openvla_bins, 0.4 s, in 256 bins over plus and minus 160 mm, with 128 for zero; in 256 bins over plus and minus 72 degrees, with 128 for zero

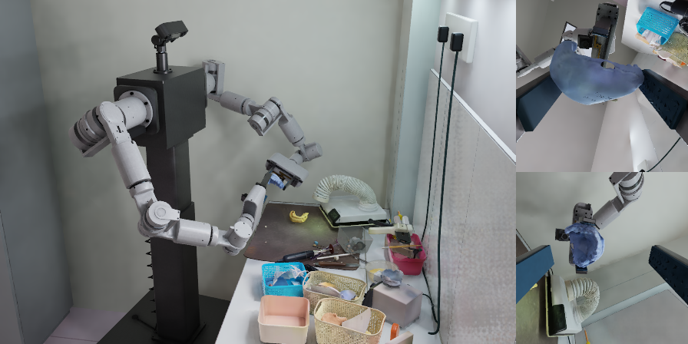R 28 54 1837, 35 -56 75, 15 -76 -63, 94. L 67 34 1916, -35 31 -88, 84 53 -14, 72. Camera 884, 0 -94 -34

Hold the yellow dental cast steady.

140 153 159 144 127 182 253 159 145 159 162 125 109 178
